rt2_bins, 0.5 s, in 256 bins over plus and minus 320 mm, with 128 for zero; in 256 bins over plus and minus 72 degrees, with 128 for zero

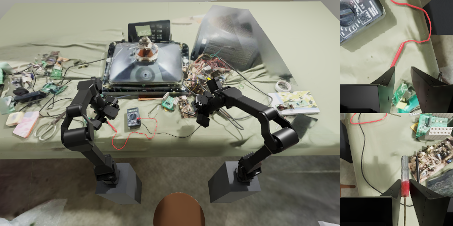R 289 -105 104, 15 52 -84, 96 -29 -1, 9. L 263 351 90, -6 -5 -100, -92 38 4, 22. Camera -199 40 874, 54 -1 -84, -2 -100 0

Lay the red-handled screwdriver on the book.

0 143 118 128 125 131 108 255 128 128 128 128 128 128 189
